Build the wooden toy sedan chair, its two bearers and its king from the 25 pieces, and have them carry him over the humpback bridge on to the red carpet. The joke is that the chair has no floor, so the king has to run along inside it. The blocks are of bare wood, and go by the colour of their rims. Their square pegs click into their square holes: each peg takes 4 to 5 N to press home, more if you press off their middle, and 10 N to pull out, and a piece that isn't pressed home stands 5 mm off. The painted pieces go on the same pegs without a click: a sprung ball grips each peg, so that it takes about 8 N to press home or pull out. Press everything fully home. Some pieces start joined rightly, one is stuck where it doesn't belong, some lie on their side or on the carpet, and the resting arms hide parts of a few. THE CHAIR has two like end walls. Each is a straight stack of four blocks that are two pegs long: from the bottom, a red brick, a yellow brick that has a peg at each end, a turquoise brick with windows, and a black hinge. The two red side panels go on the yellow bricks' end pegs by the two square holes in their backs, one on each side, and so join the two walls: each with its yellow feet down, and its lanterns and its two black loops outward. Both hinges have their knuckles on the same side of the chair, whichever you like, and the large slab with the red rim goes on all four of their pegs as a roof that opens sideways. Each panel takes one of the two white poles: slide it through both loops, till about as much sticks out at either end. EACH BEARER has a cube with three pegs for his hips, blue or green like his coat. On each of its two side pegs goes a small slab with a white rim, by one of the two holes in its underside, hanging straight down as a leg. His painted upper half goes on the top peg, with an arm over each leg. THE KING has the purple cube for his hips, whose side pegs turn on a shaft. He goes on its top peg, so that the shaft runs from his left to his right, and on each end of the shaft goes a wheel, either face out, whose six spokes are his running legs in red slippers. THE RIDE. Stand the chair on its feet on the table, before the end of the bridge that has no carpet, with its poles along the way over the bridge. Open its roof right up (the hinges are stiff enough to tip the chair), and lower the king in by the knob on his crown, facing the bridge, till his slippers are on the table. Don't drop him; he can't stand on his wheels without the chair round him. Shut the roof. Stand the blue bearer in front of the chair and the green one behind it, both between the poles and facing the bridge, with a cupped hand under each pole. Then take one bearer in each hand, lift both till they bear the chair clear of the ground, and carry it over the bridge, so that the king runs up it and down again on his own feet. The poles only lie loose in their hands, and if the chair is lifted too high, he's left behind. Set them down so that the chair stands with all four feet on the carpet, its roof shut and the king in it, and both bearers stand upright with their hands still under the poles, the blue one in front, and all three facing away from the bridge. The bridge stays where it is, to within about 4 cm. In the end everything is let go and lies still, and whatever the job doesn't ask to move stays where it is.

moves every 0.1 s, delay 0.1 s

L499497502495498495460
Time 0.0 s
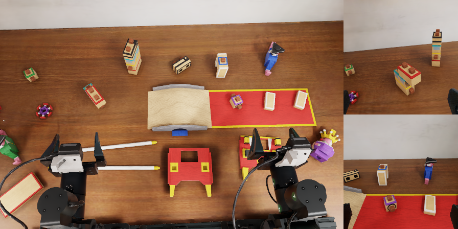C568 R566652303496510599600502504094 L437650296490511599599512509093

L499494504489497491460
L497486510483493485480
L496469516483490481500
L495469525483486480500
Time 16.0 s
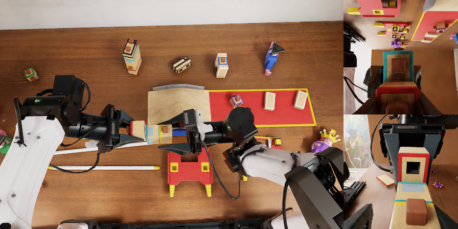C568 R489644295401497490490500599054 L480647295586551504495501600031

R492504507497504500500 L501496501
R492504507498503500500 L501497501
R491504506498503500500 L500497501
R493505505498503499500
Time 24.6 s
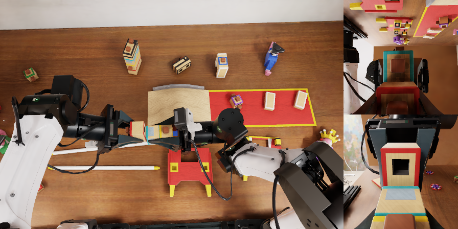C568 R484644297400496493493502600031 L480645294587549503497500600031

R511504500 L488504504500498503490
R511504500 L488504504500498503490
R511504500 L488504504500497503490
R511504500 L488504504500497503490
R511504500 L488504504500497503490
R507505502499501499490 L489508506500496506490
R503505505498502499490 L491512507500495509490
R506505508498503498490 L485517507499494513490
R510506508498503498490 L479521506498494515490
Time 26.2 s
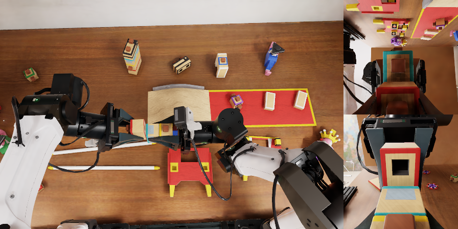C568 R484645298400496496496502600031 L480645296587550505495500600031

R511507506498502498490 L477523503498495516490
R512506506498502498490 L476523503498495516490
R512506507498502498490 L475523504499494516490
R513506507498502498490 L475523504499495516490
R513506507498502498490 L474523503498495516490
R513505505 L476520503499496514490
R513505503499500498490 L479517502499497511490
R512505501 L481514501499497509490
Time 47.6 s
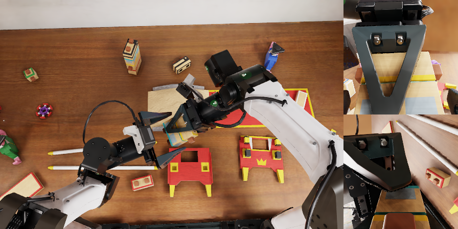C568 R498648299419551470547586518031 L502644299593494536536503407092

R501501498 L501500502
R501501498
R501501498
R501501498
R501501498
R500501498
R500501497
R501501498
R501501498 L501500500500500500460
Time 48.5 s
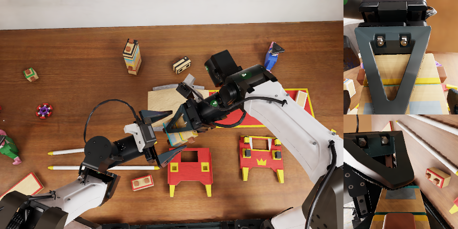C568 R498648299419551470547586518031 L502644299593494536536502407092

R501501498 L501500500500500500460
R501501498 L500500500500500500460
R501502497 L499500502500499500460
R501501497 L499500502500499500460
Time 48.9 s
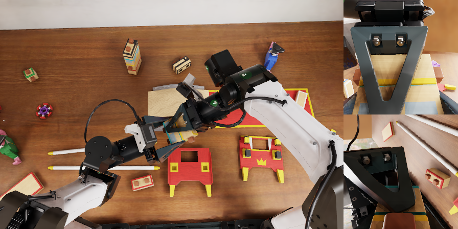C568 R498648299419551470547586518031 L503644299593494535536502407063

R501502497 L499500502500499500460
R501501497
R501501497
R501501497
R501502497
R501502497
R501501497
R501501497
R501501497
R501502497
R501501497
R501502497
R501501497
R501501497
R501501497498500500536
R501502497498500500536
R501502497498500500528
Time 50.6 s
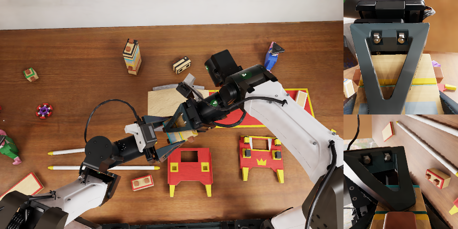C568 R497648299419550470547587518051 L503644300593495536537502407063

R502503498 L501500497
R502503498 L501500495
R502503498 L501500496
R502504497 L501500496
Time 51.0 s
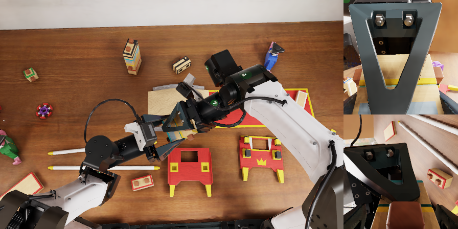C568 R497648299418549470546587518066 L502644300592495538538501407063

R501503497 L501500496
R502504497 L501500496
R502504498 L501500496
R502504498 L501500496
R502504497 L501500496
R502504497 L501500496
R502504498 L500500497
R502504497 L500500497
R502504497 L500500497
R501504497 L501500497
R502504497 L501500497
R502504498 L501500497
R502504498 L500500497
R502504497 L500500497
R506501499 L500500497
R509499500 L501500497
R515494504 L501500496
R518490510 L501500497
R520489513504500501500 L500500498
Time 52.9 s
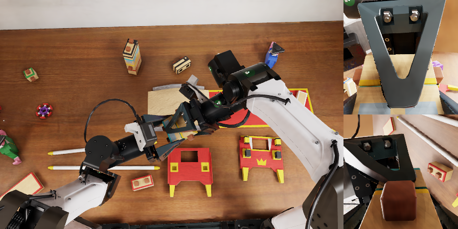C568 R500646298419549468548587514066 L502644300593495538538501407063

R519491513504499501500 L500500498
R518492512504498500500 L500500497
R517493512505498501500 L500500497
R511497509505498501500 L500500498
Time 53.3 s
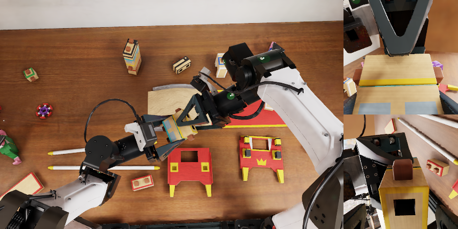C568 R506642301419549469548587513066 L502644300593495537537501407063

R506500506504498500500 L500500497
R503502504 L500500497
R502503503 L500500497
R502504503 L500500497
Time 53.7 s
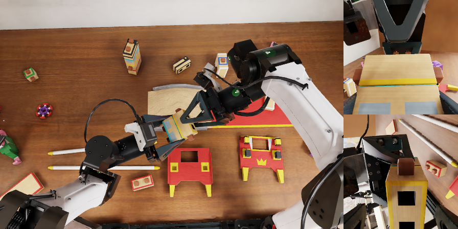C568 R508641302419549469546587516066 L502644300593495537537501407063

R502504503 L500500498
R502504503 L500500498
R502504503 L500500498
R502503502
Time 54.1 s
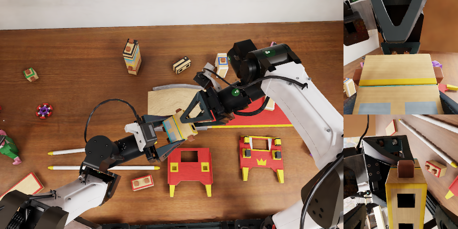C568 R508641302419549469546587517066 L503644300593495537537501407063

R503502502
R502501501
R502501501
R502502501
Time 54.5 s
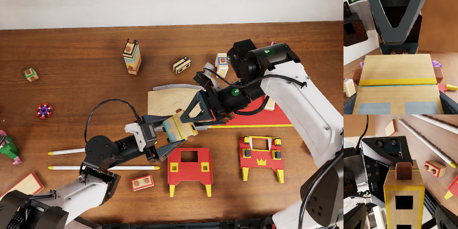C568 R508641302419549469546587517066 L503644300593495536537502407063

R502502501
R502502501
R502501501
R502502501
R502501501
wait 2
R509499496505500497500 L501503505495499501490
R518497492510499494500 L502505512489498503490
R525499481521499489500 L502508521481495505490
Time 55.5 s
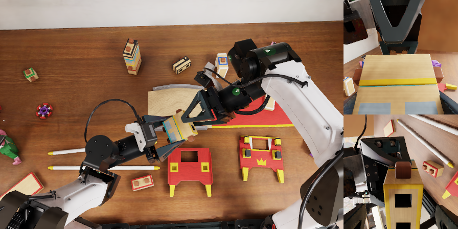C568 R509641303420551470548586518066 L503646300593498536536498407063

R529501470530498485500 L503501530479492505490
R531506467535500482500 L501497532479490505490
R533513471535502480500 L499498530478489506490
R533520477533506479500 L496500524477488508490
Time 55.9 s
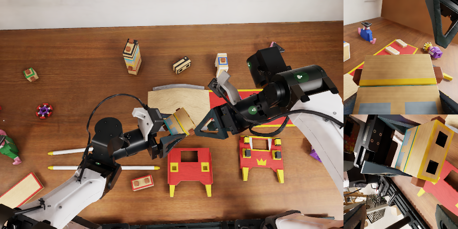C568 R518639296426567490557569545066 L503653305590519539543473414063

R532523482532509480500 L494499520477488509490
R533522489532514483500 L492496514479488509490
R535521494532517486500 L491494509479488510490
R535519499531520489500 L489494502478489511490
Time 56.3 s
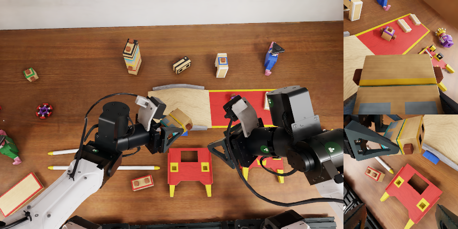C568 R527642292438574526569536563066 L500659307582544537556452432063

R535517502530522492500 L488492497479489512490
R532515505526522495500 L486490491479489513490
R530514506522522498500 L483489486479490514490
R525512507517519500500 L480487480479490515490
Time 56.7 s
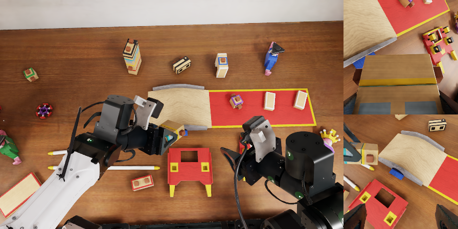C568 R536643292448559563581509558066 L495663301569568525571444457063

R522512506514517501500 L479485476479491516490
R517510505510513502500 L476483469478491518490
R513509504507511502500 L475482466478492519490
R509508503503508502500 L473482464476492522490
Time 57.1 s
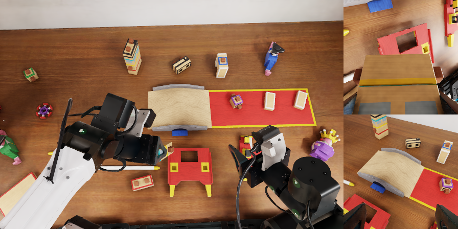C568 R542643293457545578588501548066 L486661287552585503584449482063

R505509501501505501500 L472482462475493524490
R503508501500503501500 L477493471475494526490
R502508500 L481505479475496527490
R501508500 L489521493477497526490
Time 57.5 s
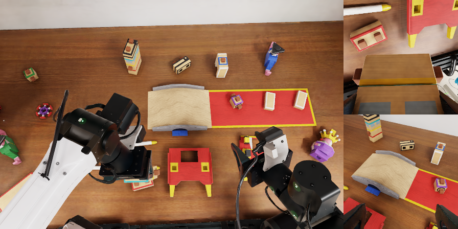C568 R543643294460543581590500545066 L478657272530592476595470500063

R501507500 L495530501480499525490
R501508500 L498531504486499519490
R501508500 L498526503491500514490
R501508500 L498517503497500509490
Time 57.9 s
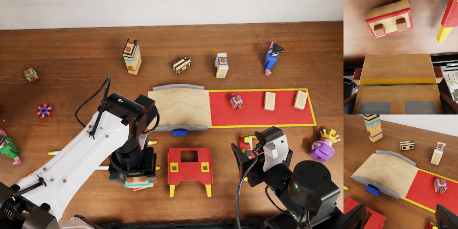C568 R543643294460543581590500545066 L477667270510589455600492505063

R501508500 L497512501497500506490
R501508500 L496508499497500505490
R501506500 L496507497497500505490
R501502500 L495506497497500505490
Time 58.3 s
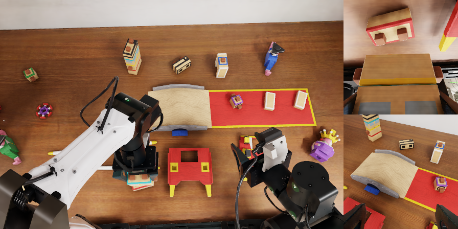C568 R544645294460543581590501544066 L477669272508589455600494505063

R500501500 L495505497497500505490
L496505497497500504490
L496505497497500504490
L496505497497501504490
L496505497497501504490
L496505497497500504490
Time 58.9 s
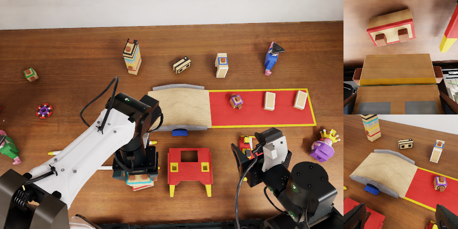C568 R544645294461543581590501543066 L477670272507589455600495505063

L496505497497501504490
L496505497497500504490
L496504497497501504490
L496504497497501504490
L496505497497497504490
L496505498497494504490
L496504498497491504490
L497503498497489503490
L497503499497487502490
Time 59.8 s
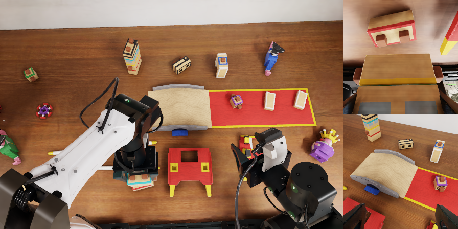C568 R544645294461543581590501543066 L477670272508589455599496509063

L498502499498486502490
L499502499498488501490
L499503498499489501490
L498505498498492501490
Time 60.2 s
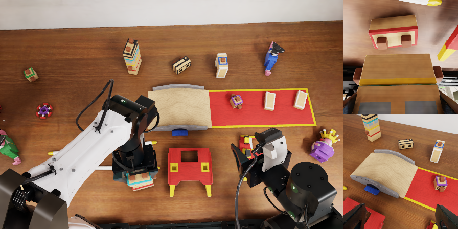C568 R544645294461543581590501543066 L477672272512589456598497520063

L498506497498494501490
L498505498498496501490
L498505497498497501490
L498505497498497501490
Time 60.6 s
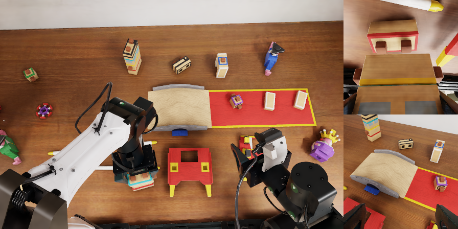C568 R544645294461543581590501543066 L477674272513589457597497524063

L498505497497498501490
L498505497497498501490
L498505498497498501490
L497505497497498501490
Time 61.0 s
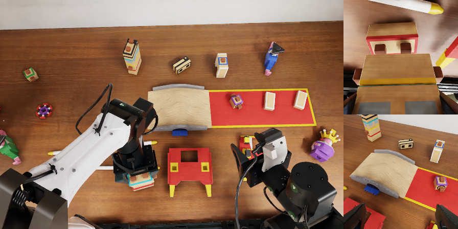C568 R544645294461543581590501543066 L477675272514590458597496524063

L497504497497498501490
L497504497496498501490
L498503497497498501490
L498503497497498501490
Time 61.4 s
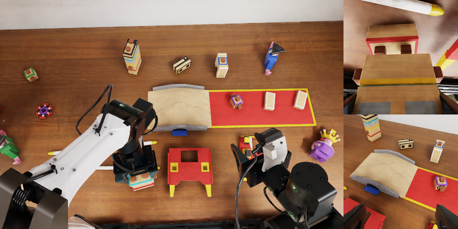C568 R544645294461543581590501543066 L477676272514590458597496524063

L498502496496499501490
L498502496496499501490
L498502497497498501490
L497502497497499501490
L497502497496499502490
L497502497497499502490
L498502497497498501490
L497502497497499501490
L497502497496499502490
L496503495495498502490
L495504493494497503490
L495504493494498502490
L496503494494498502490
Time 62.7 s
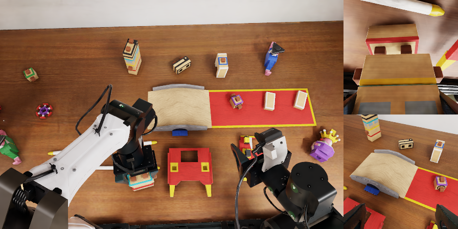C568 R544645294461543581590501543066 L476676272514590458597496525063

L497502496496498502490
L499501498497499501490
L499501498
L499501498497499501490
L499501498497499501490
L499501498497499501490
L499501498
L499501499
hold
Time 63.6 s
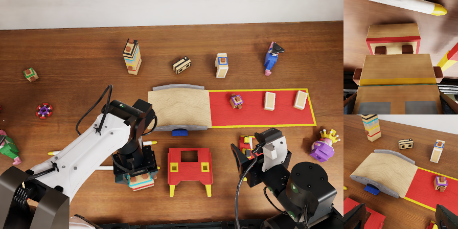C568 R544645294461543581590501543066 L476676272514589457597497525063

hold
hold
hold
hold
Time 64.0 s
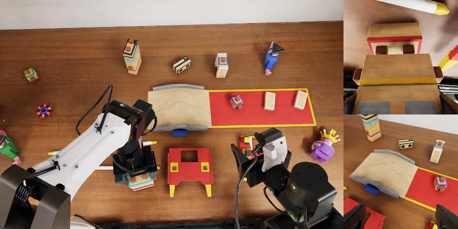C568 R544645294461543581590501543066 L476677272514588456597498526063

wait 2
L499501501
L499502500
L499503500
L499505499
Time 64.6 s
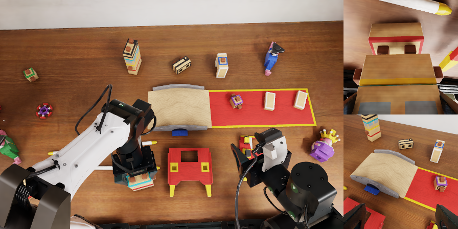C568 R544645294461543581590501543066 L476677272514588455596498526063

L499504499
L499504499
L499504499
L499504499
L499504499
L499504498
L499503498
L499502498
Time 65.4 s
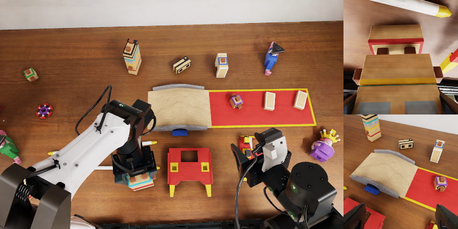C568 R544645294461543581590501543066 L476677272514588456596498526063

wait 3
L499502499499500501490
L499503498
L499503499
L499503499
L500502500
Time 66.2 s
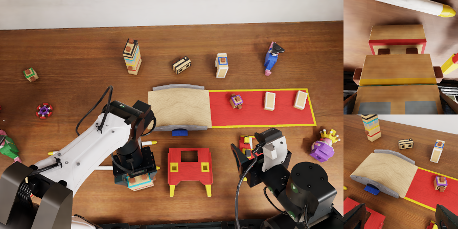C568 R544645294461543581590501543066 L476678271514588455596498526063

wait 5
L499501499
L499502499
L499503499
L500503500
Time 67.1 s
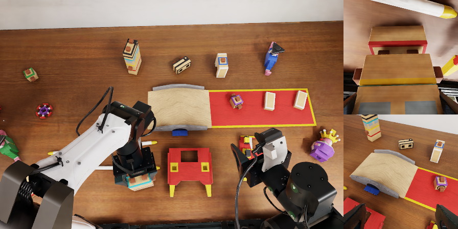C568 R544645294461543581590501543066 L476679271514588455596498526063

L500503500
L499503499
L499503499
L499503500
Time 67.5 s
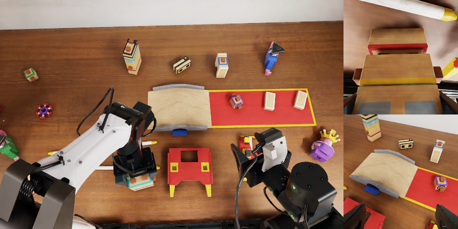C568 R544645294461543581590501543066 L476680271514588455596498527063

L499503500
L499502500
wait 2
L497505501500502502490
L495510502501502503490
L493513503502503505490
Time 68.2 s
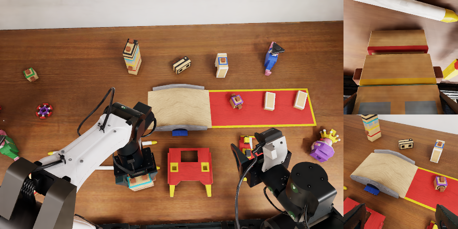C568 R544645294461543581590501543066 L476681271514588454596499527063

L491515503502503506490
L489517505503504507490
L487519506504504508490
L487519506504504508490
